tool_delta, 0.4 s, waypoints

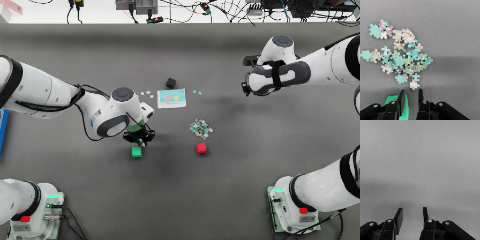R 358 940 550, 0 100 0, 99 0 16, 35. L -154 990 311, 6 98 -17, 100 -6 6, 25. Camera 1024, 2 92 40, 100 -2 0

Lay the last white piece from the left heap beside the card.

R500500500500500500501 L503502520500499500499
